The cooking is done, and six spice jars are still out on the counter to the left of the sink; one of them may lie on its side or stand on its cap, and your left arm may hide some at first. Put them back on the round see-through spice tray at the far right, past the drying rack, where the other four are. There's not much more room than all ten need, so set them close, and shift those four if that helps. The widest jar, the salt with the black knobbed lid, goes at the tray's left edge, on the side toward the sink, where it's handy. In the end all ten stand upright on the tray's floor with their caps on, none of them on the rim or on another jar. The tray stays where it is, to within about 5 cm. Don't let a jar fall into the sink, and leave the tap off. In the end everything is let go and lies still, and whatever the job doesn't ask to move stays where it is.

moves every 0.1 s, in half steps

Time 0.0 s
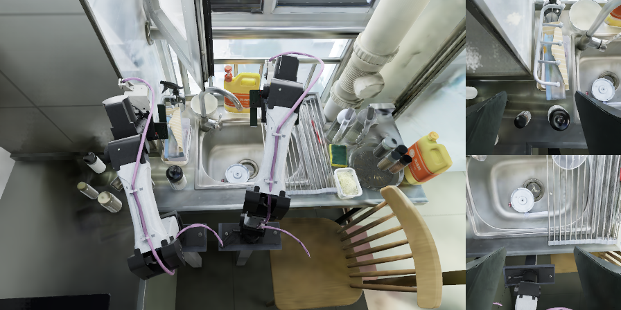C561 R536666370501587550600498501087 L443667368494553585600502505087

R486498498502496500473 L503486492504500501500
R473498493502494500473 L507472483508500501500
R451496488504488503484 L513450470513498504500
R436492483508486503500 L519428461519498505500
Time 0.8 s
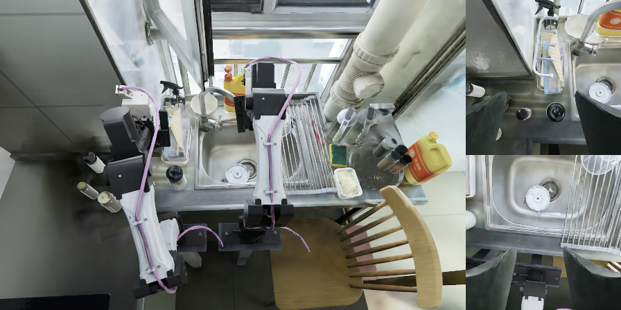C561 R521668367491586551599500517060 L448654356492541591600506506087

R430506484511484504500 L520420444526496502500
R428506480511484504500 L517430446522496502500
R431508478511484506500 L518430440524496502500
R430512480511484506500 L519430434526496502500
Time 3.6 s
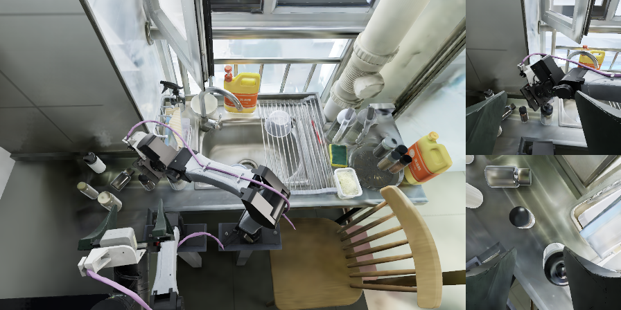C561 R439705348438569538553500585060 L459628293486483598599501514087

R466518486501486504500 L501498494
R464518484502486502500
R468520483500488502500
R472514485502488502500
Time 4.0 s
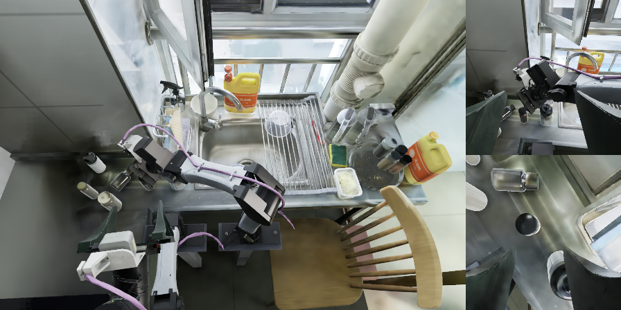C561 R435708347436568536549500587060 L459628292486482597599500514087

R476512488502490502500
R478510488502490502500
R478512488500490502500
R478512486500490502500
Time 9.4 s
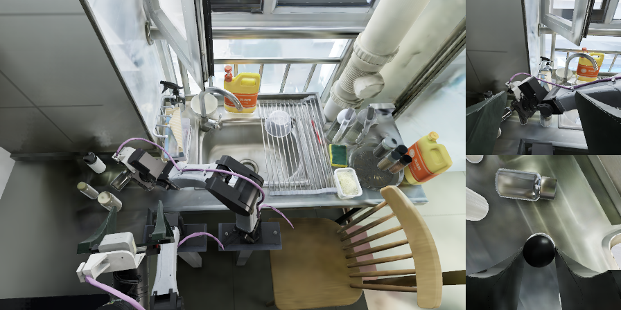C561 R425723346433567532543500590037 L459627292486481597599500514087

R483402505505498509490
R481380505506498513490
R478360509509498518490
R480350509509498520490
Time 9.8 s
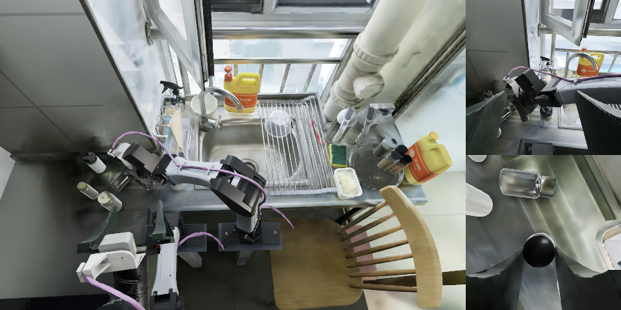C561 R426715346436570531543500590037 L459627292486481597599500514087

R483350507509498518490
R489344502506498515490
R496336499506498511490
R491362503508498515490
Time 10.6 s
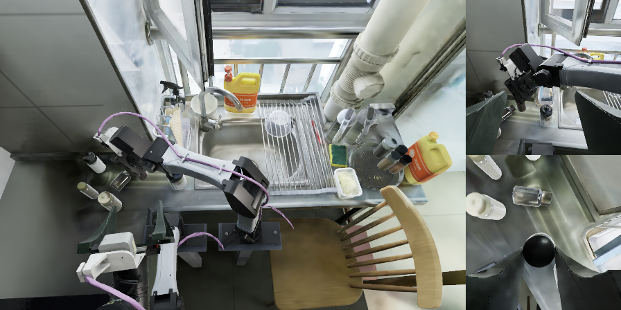C561 R425696346436571531543500590037 L459627292486481597599500514087

R496446499506498513490
R496450499506498511490
R498458502505500509490
R498476500
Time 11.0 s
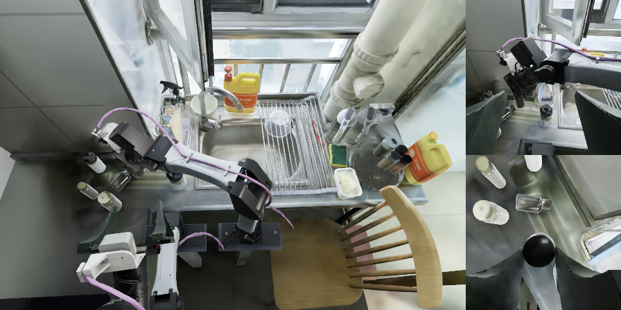C561 R425690346432566532543500590037 L459627292486481597599500514087

R500496500
R500506500
R500506498
R500506500
R498506500
R498506500
R498504500
R498504500
R498504500
R498504500
R515504505500504500490
R531504507500510500490
R558504514500518500490
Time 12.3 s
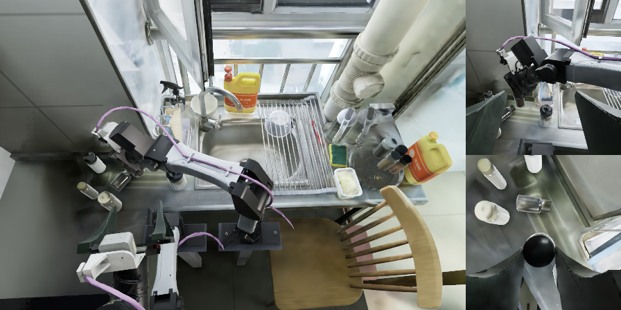C561 R426689346432566533543500590037 L459627292486481597599500514087

R582504518500524500490
R599504527500532500490
R606508532498536498490
R602514531499536496490
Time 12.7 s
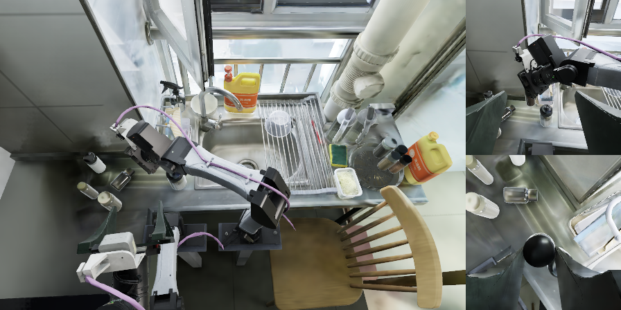C561 R439686348436565541554500584037 L459627292486481597599500514087

R600518531497536495490
R600520531497536495490
R599518529499536496490
R599518527498536498490
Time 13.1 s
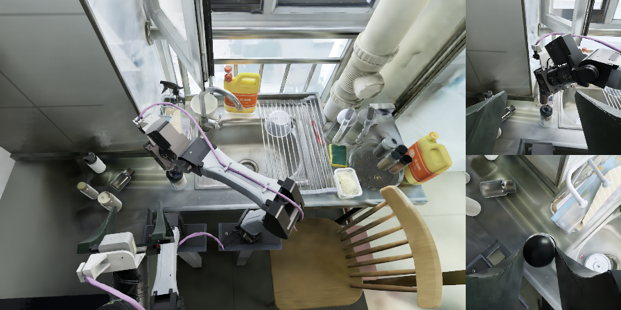C561 R452686352443565550566500575037 L459627292486481597599500514087

R601518527498536498490
R599520527499534496490
R599520527497534495490
R599522525497534495490
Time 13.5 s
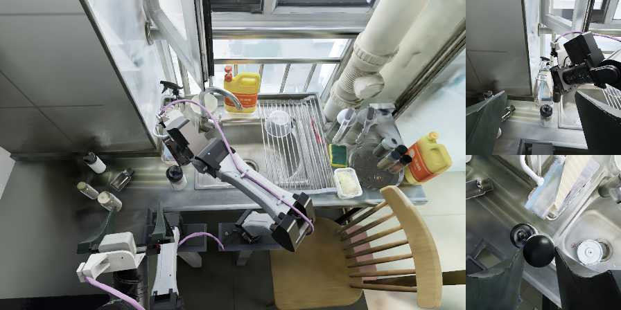C561 R467685356451564558577501564037 L459627292486481597599500514087

R596524522497534495490
R596524520497532495490
R598524523497534495490
R596524520497532495490
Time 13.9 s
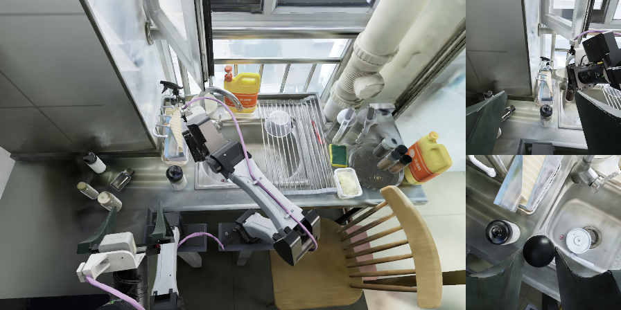C561 R481684359461564566587501550037 L459627292486481597599500514087

R592524518497530495490
R595526516495528495490
R589526513495526495490
R586528508492524497490
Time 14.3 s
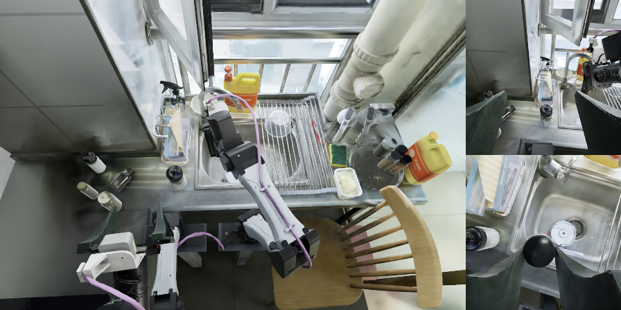C561 R497683363474563573594500533037 L459627292486481597599500514087

R586526506492522497490
R583528504492520497490
R581528501494520497490
R581528500492520499490
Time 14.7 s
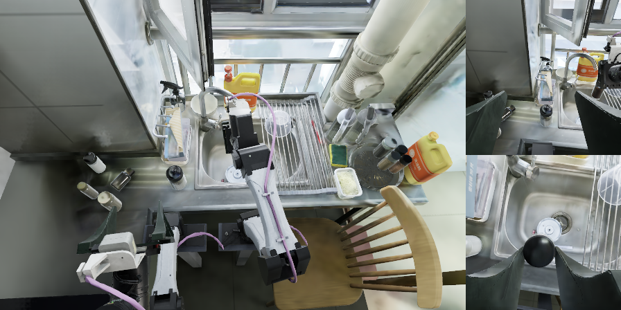C561 R511683365486563576598500518037 L459627292486481597599500514087

R579528499492520499490
R580526497492520499490
R580524495492520499490
R576522495494518499490
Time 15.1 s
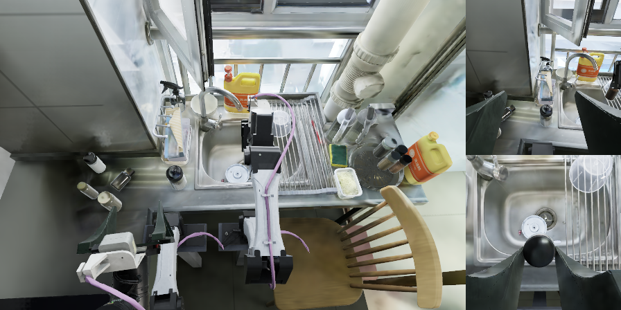C561 R526683366499564577600499502037 L459627292486481597599500514087

R576520495494518501490
R578518495496518501490
R576516495496518501490
R574514494496518501490
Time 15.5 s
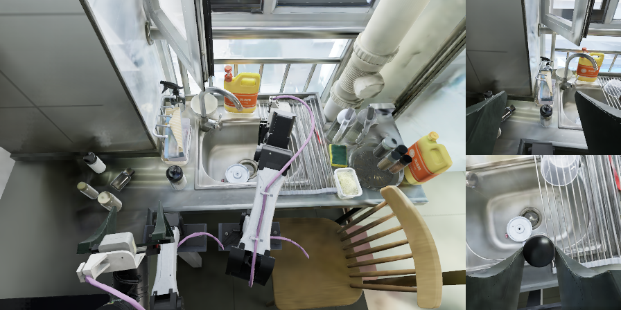C561 R540684364510565575599499487037 L459627292486481597599500514087

R576510495495518503490
R576506497498518502490
R578500497500518502490
R580496495502518500490
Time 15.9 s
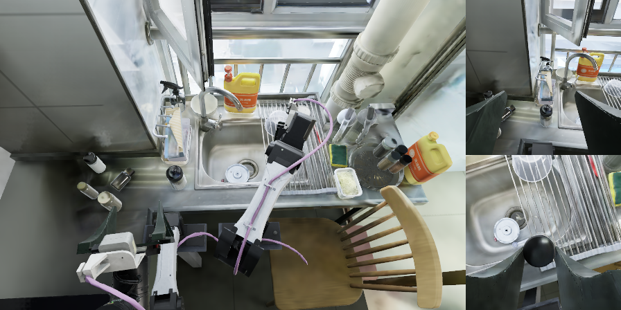C561 R554685362520567571596500473037 L459627292486481597599500514087

R580492497504518501490
R579492499504518501490
R583492500504520501490
R582492498504520499490
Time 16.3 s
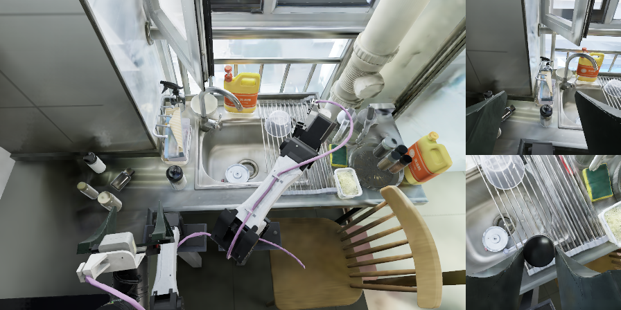C561 R567685361530567568592500460037 L459627292486481597599500514087

R584494496504520499490
R586492494502522500490
R584494496502522500490
R586494494502522500490
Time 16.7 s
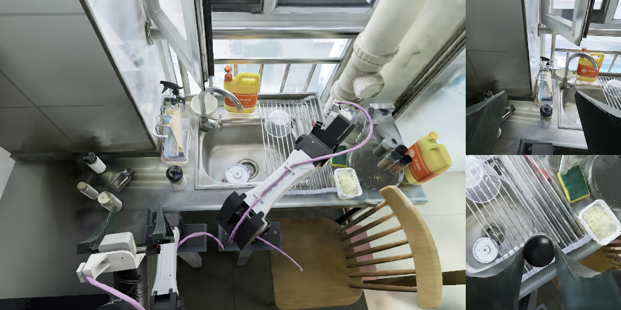C561 R580684360538567563586500449037 L459627292486481597599500514087

R591494491502524498490
R591494491502526498490
R591496489502528498490
R593496487502530500490
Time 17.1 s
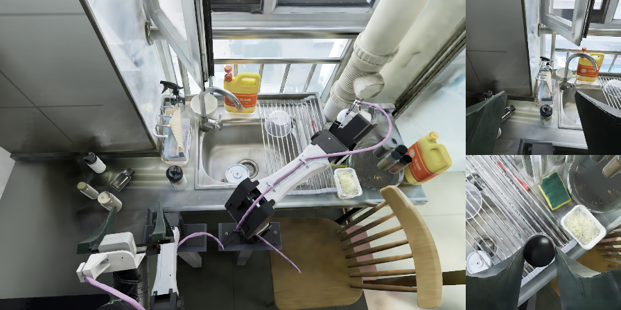C561 R594683359545567559580500440037 L459627292486481597599500514087

R594496483502532500490
R596498482502532500490
R596498482502534500490
R596498482502532500490
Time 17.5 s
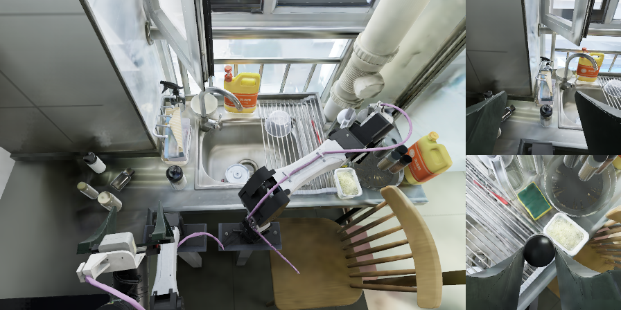C561 R608683358553567552570500429037 L459627292486481597599500514087

R597500480502534500490
R599502478502534500490
R597502478500534498490
R597506478500534498490
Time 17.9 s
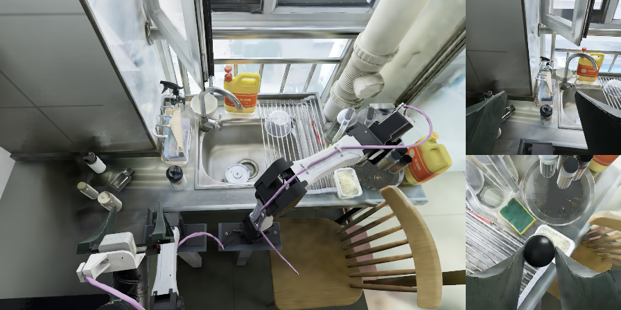C561 R622683357560567544560500420037 L459627292486481597599500514087

R599508476500536500490
R597508476502536500490
R596514472502536500490
R592518471500536500490
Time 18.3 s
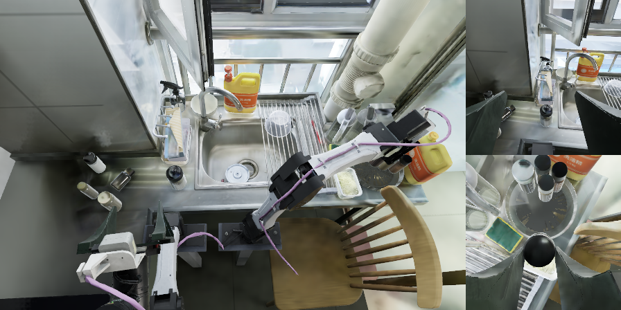C561 R636683356566566536548500412037 L459627292486481597599500514087

R588520472500534500490
R565518474500528500490
R555518473500524502490
R551516474500522502490
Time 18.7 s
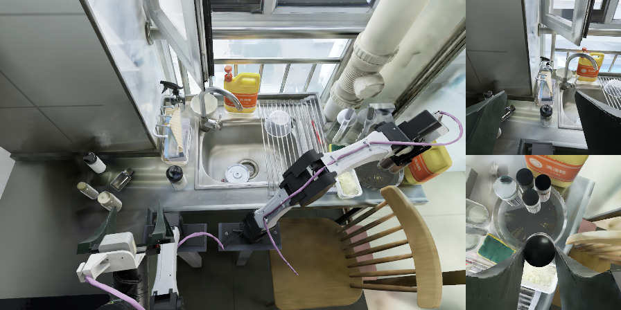C561 R646685355569566529538500408037 L459627292486481597599500514087

R551516476500522500490
R543522475500520502490
R537522476500518502490
R533520475500516502490
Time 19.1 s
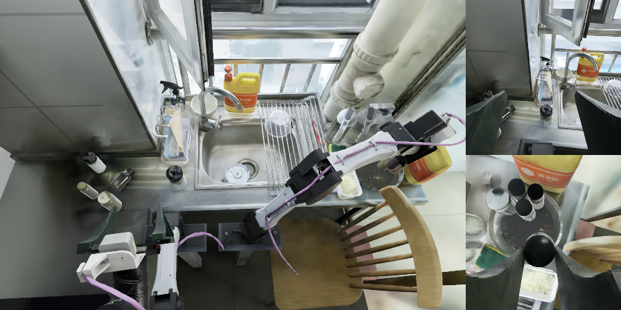C561 R651687354571566525533500406037 L459627292486481597599500514087

R531518475500516502490
R530516477500514502490
R530518477498514502490
R528518478498514502490
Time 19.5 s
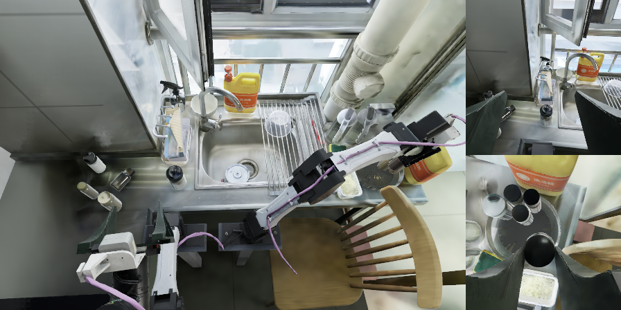C561 R654687354572565523530500405037 L459627292486481597599500514087

R522518477497512504490
R516516478497512504490
R514514478500510502490
R514512478500510502490
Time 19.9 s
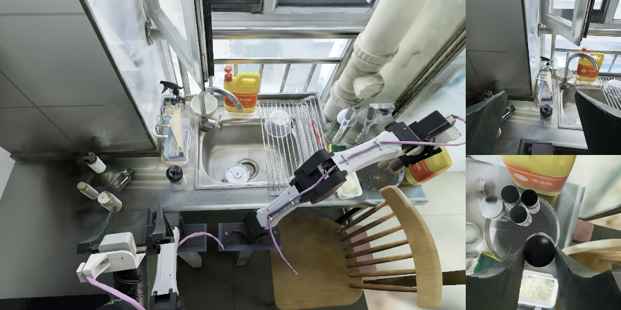C561 R654688354572566522529500404037 L459627292486481597599500514087

R514514480500508502490
R514512480500508502490
R511512482498508502490
R508508489
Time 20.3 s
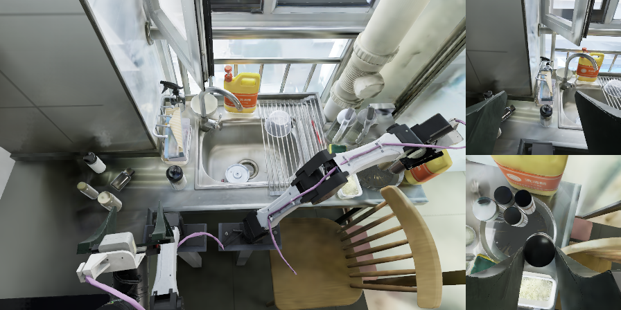C561 R656689351572567519526500403037 L459627292486481597599500514087

R503502496
hold
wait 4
R504502501500498500490
R508502501500496498490
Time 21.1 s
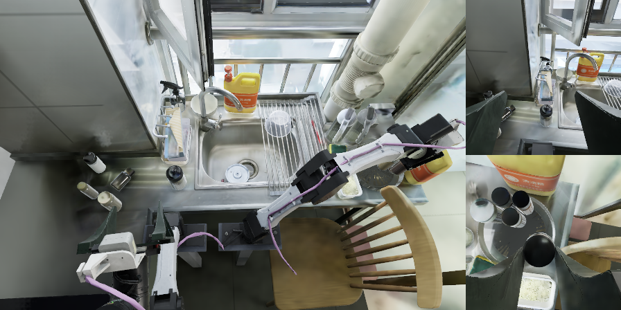C561 R656689351572567518525500403037 L459627292486481597599500514087

R512504500500494500490
R517506497500492500490
R508522499500492500490
R494538501500492502490
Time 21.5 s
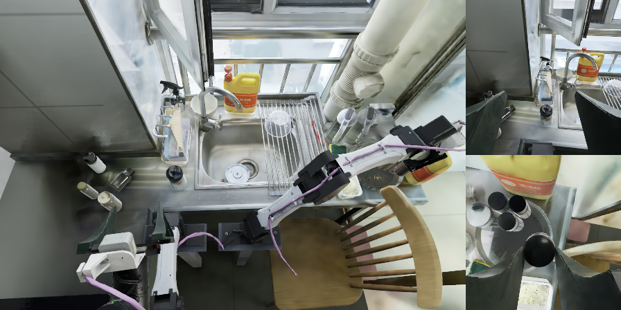C561 R659690350574565518524499403037 L459627292486481597599500514087

R485552506500492502490
R471558503499492506490
R471548503502492502490
R473538504503492496490
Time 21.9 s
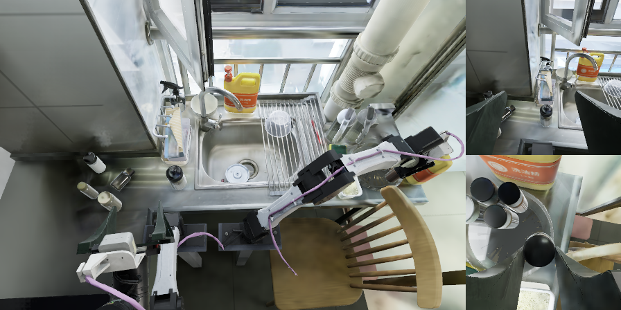C561 R658704350571568517524499403037 L459627292486481597599500514087

R479538507503492494490
R479544507503492496490
R478528509502492498490
R480526509502492500490
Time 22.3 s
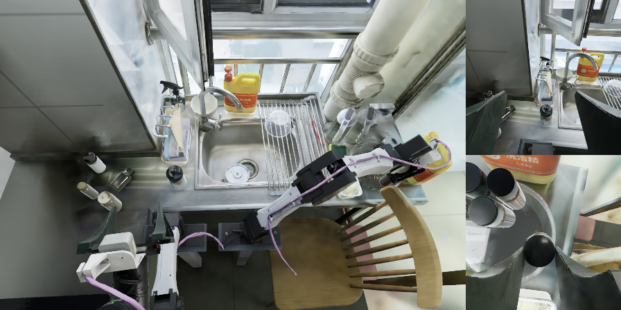C561 R658712349572568517524499403037 L459627292486481597599500514087

R486520512502492498490
R486520512502492498490
R484528510502492502490
R484532510502492502490
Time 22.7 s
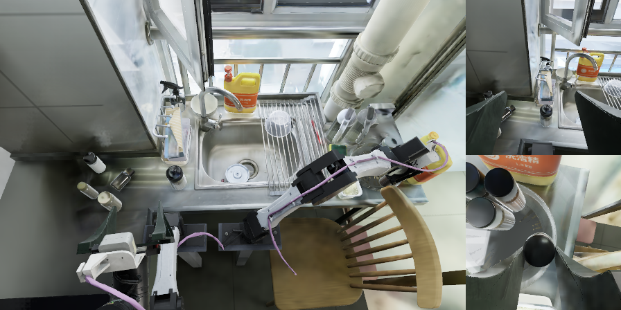C561 R659714350573566518524499403037 L459627292486481597599500514087

R484532510502492502490
R483534507499492504490
R483534507499492504490
R486536510499492504490
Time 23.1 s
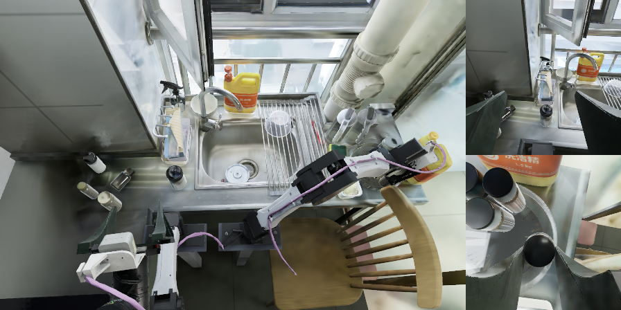C561 R659716350574565518524499403037 L459627292486481597599500514087

R485540508499492506490
R487540508499492506490
R488544510499492508490
R488542510499492508490
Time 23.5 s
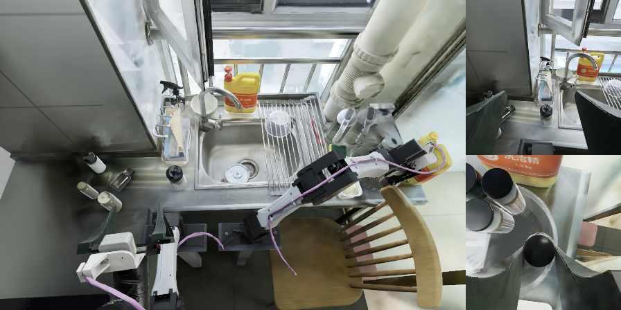C561 R659717350574565518524499403037 L459627292486481597599500514087

R487536508499492506490
R487526508499492504490
R487522508499492504490
R485524508499492506490
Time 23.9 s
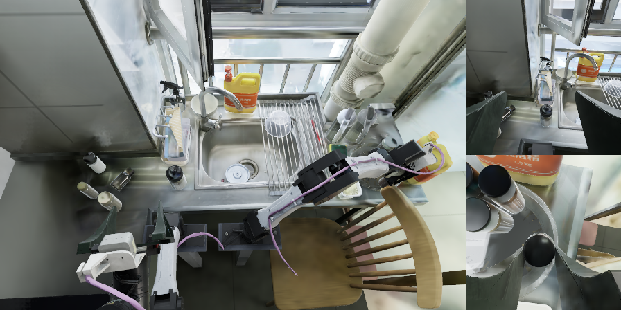C561 R660718350574565518524499403037 L459627292486481597599500514087

R485524508499492506490
R487522506499492504490
R489516504499494504490
R491512505
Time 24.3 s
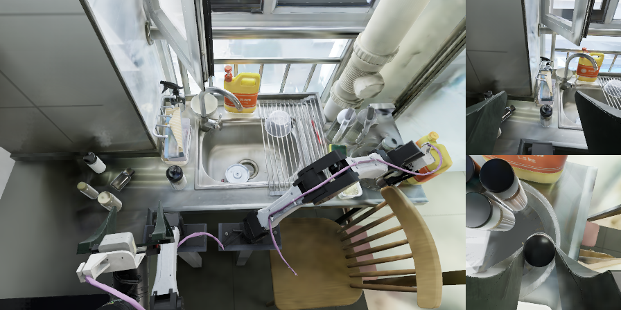C561 R659720351573565520527499404037 L459627292486481597599500514087

R491512503
R492510501
R492512501
R492510501
R492510501
R494510501
R494510501
R494510501
R494508499
R494508499
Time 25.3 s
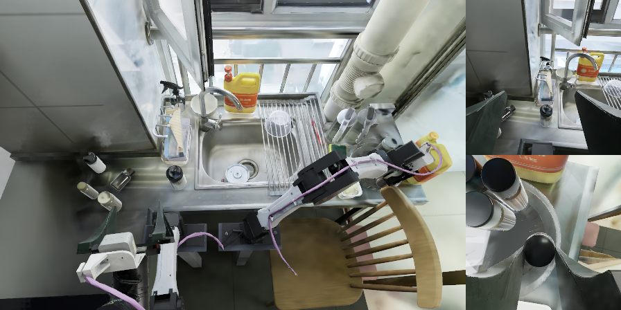C561 R659720351573565521528500404037 L459627292486481597599500514087

R496508499
R496508499
R496508499
R496508499
R498506498
R498506498
R498506500
R498506500
R498506500
R500506500
R500506498
R500506498
R500506500
R498506500
R500506500500500500514
R500506500500500500507
R498506500500500502506
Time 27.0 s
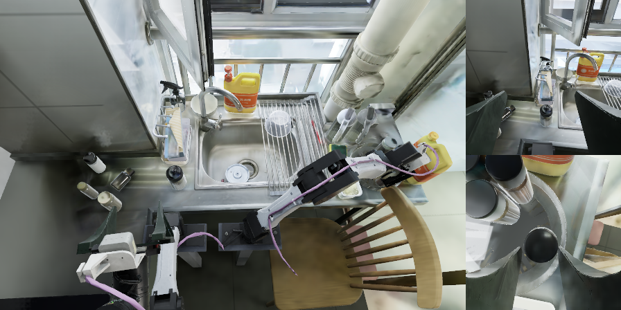C561 R656724352569569523530501405045 L459627292486481597599500514087

R509492493499504496500
R525466496500506488500
R525462496500506488500
R523462496500506488500
R529442499503506482500
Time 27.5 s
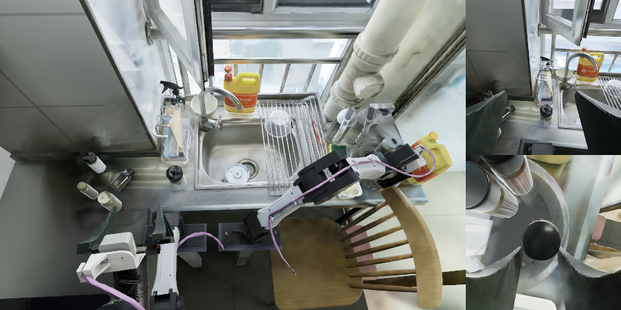C561 R655725352568570523530501405044 L459627292486481597599500514087

R532422501504506478500
R521402497503504482500
R509390495502502486500
R489380496502498490500
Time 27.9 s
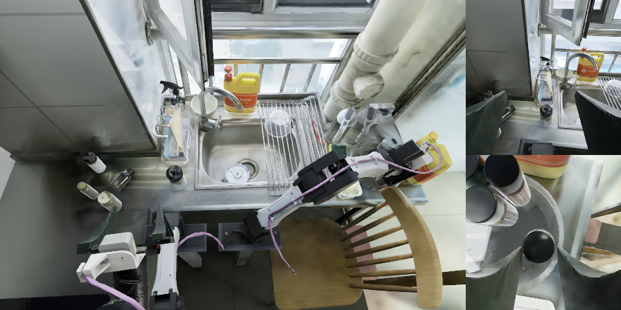C561 R657719352570568521528500404044 L459627292486481597599500514087

R474372498504496490500
R451388504503488492500
R432408509503480492500
R413432512501474496500
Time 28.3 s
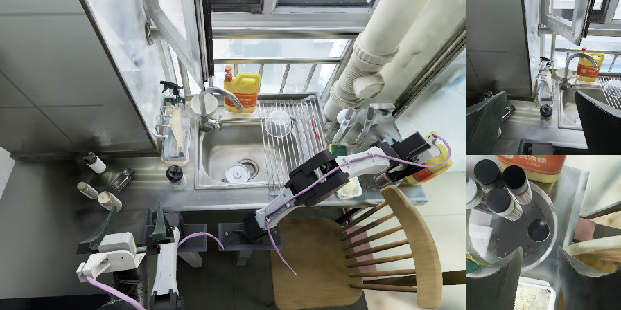C561 R652704349572565522530499405044 L459627292486481597599500514087

R423466513500476502500
R417484524501472504500
R404492530501466504500
R391488532501464504500
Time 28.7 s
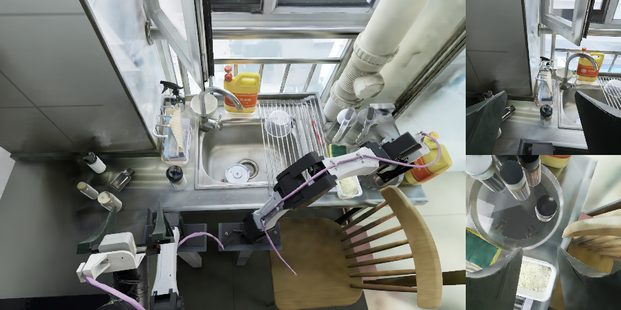C561 R640703349569567527538498408044 L459627292486481597599500514087

R391474534504462499500
R391472534504460499500
R391480532504460501500
R391484532504460501500
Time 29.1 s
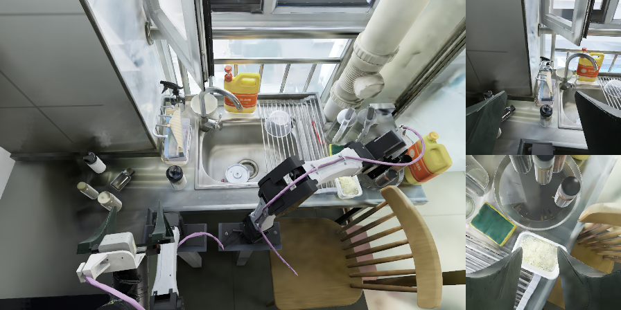C561 R627699352565566538551499414044 L459627292486481597599500514087

R386490529502460502500
R386490529502460502500
R388488528502460502500
R388490528504462503500
